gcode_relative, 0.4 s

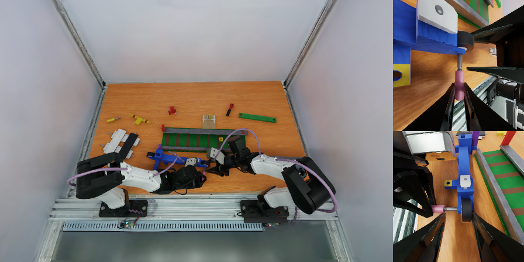R 181 -73 50, 8 77 -64, 99 -16 -6, 45. L 123 -38 40, 32 -65 -69, -13 -75 65, 14. Camera -173 -9 944, 52 0 -85, 0 -100 0

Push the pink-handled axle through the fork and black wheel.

T1 G91 G1 X4.5 Y11.5 Z6.4 A3.4 B-1.4 C-0.3 S45.5
T2 G91 G1 X1.7 Y-0.7 Z1.5 A-0.1 B-0.3 C0.2 S0.0
